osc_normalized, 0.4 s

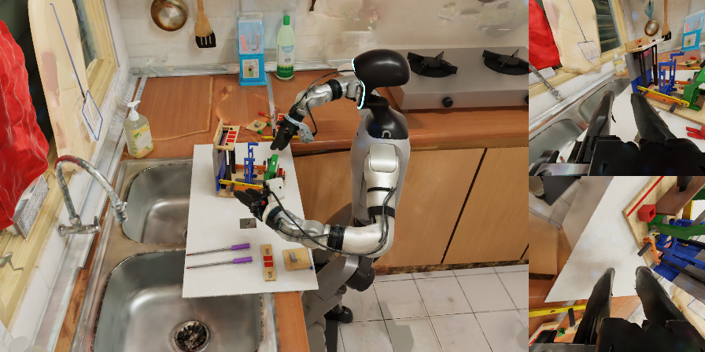R 292 -138 64, 45 36 -81, 50 65 57, 28. L 333 189 145, 78 -62 -1, -60 -75 -29, 23. Camera 143 1033 919, 12 -76 -64, -99 -16 0

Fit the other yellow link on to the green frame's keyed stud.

[0.011, -0.129, -0.034, -0.222, 0.008, 0.019, 0.22, -0.052, -0.027, -0.024, -0.093, 0.132, 0.001, 0.36]
